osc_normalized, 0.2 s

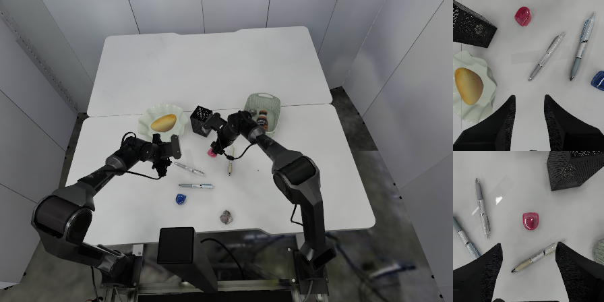R 412 -25 124, 21 31 -93, 81 -59 -1, 63. L 346 164 152, 38 -16 -91, -92 -16 -36, 33. Camera -124 -49 963, 52 0 -86, -2 -100 -1

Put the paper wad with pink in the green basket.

[-0.153, 0.038, -0.018, -0.032, 0.048, 0.021, -0.29, 0.000, 0.000, 0.000, 0.000, 0.000, 0.000, 0.35]
